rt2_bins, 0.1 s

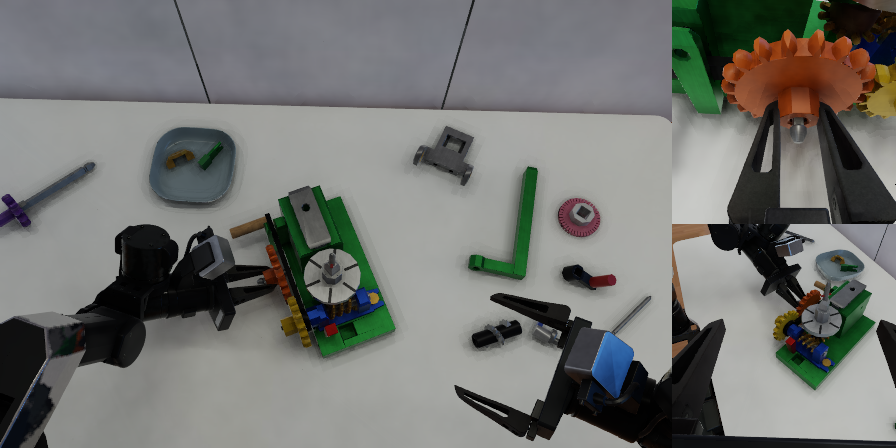R 188 -138 303, 41 88 -23, 91 -43 -1, 96. L 324 114 53, 31 -86 -41, -91 -39 13, 24. Camera 71 4 894, 38 1 -93, 3 -100 0

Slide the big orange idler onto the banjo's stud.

0 128 128 128 128 128 128 0 128 128 128 128 128 128 255
